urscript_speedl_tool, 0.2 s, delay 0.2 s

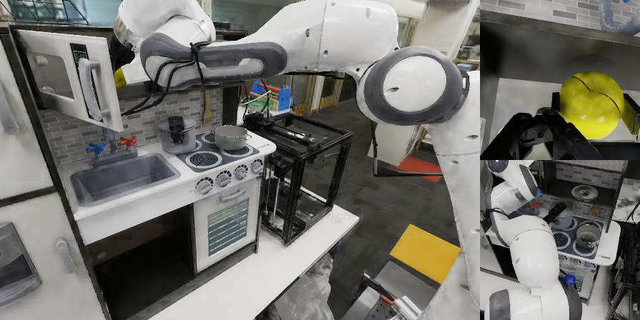R -330 135 691, -60 62 50, -64 0 -77, 61. Camera 909, 2 48 88, 100 -4 0

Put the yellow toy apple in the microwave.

speedl(in_tool([-0.001, 0.001, 0.004, -0.02, -0.02, 0.02]), a=5)
rq_move(39)
